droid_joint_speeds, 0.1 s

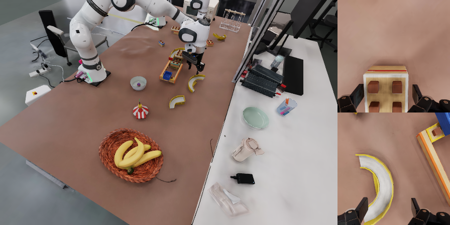R joints 45 46 -28 -80 25 122 123, 664 -207 111, 0 0 -100, -94 35 0, 75. L joints -48 21 41 -142 -31 154 63, 464 524 31, -1 0 -100, -66 -75 0, 81. Camera 851 -1151 851, -20 55 -81, 90 43 7

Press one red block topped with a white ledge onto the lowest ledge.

[0.00, 0.00, 0.00, 0.00, 0.00, 0.00, 0.00, 0.17, 0.08, 0.07, -0.09, 0.04, -0.10, 0.03, 0.07, 0.09]
